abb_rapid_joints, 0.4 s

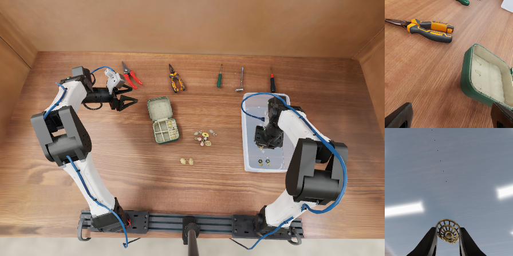R joints -5 107 66 -53 0 7, 299 -275 23, -9 2 -100, -23 -97 0, 20. L joints 18 131 99 -52 60 71, 471 255 95, 33 -81 -48, -86 -47 20, 68. Camera 31 -4 857, 37 1 -93, 3 -100 0
T_ROB_R: MoveAbsJ [-5.1,107.2,66.1,-53.5,-0.3,7.2], vmax, fine, tool0;
T_ROB_R: g_MoveTo 19.8;
T_ROB_L: MoveAbsJ [18.3,131.1,99.0,-52.5,60.1,70.6], vmax, fine, tool0;
T_ROB_L: g_MoveTo 68.1;

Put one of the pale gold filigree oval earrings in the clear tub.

T_ROB_R: MoveAbsJ [-5.1,107.1,65.6,-53.3,-0.7,6.9], vmax, fine, tool0;
T_ROB_R: g_MoveTo 16.9;
T_ROB_L: g_MoveTo 68.8;
